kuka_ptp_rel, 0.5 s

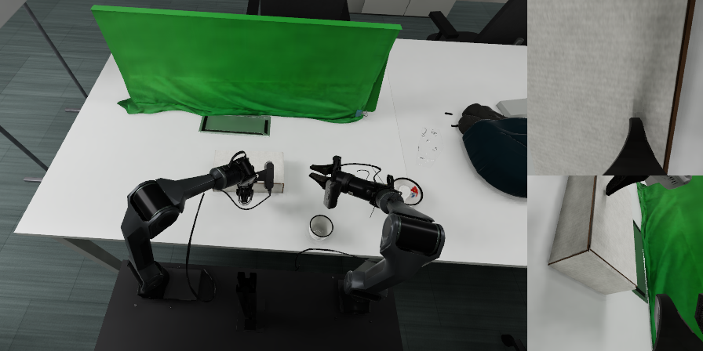R joints -11 92 -38 -87 -63 -23, 334 -165 166, 50 81 -32, 50 4 87, 22. L joints -46 106 -73 21 49 31, 325 54 77, 36 3 -93, -93 -4 -36, 52. Camera -167 -20 934, 52 2 -85, 7 -100 2

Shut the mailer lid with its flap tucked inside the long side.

L: PTP_REL {A1 4.17, A2 -10.67, A3 5.54, A4 -2.41, A5 3.55, A6 6.61}
L: GRIP(52.4)
